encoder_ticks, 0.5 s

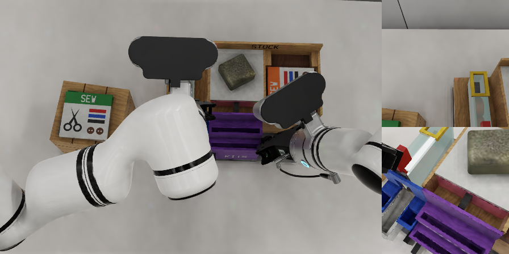R joints 38 94 -121 -90 52 69 14, 385 -111 78, 27 28 -92, 58 -81 -7, 0. L joints -69 -113 115 86 -30 -102 -69, 414 30 173, 45 1 -89, 2 -100 0, 26. Camera 165 10 905, 28 1 -96, 5 -100 0
2485,3118,666,1023,2638,2830,2213,0,1261,764,3358,3028,1709,884,1258,26

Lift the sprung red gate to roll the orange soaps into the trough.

2416,3047,733,899,2653,2833,2271,0,1284,750,3383,2953,1730,976,1283,4
